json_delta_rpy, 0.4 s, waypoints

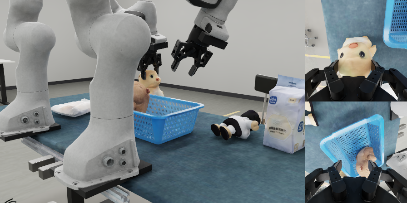R 332 -211 240, -11 48 -87, -92 29 27, 64. L 503 127 175, 13 5 -99, -99 -2 -13, 73. Camera -433 -838 342, 69 70 -21, 71 -70 0

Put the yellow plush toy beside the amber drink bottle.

{"right": {"position": {"x": 0.0, "y": -0.1, "z": 0.0}, "rotation": {"roll": 0.0, "pitch": 0.0, "yaw": 0.1}}, "left": {"position": {"x": 0.0, "y": -1.4, "z": -1.1}, "rotation": {"roll": 0.0, "pitch": -0.1, "yaw": 0.1}, "grip": 1.00}}
